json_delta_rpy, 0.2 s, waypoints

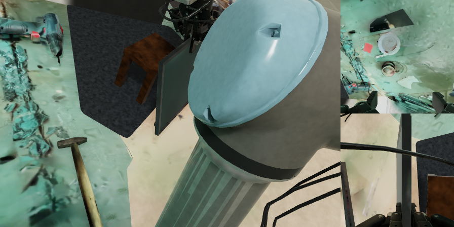R 561 -378 248, -21 -18 -96, 72 64 -28, 15. L 378 353 422, 49 -3 -87, 1 100 -3, 88. Camera 1 5 708, 54 -42 -73, -25 -91 34

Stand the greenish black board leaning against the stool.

{"right": {"position": {"x": 4.0, "y": 1.0, "z": -1.1}, "rotation": {"roll": -1.5, "pitch": 0.9, "yaw": 0.0}, "grip": 0.00}}
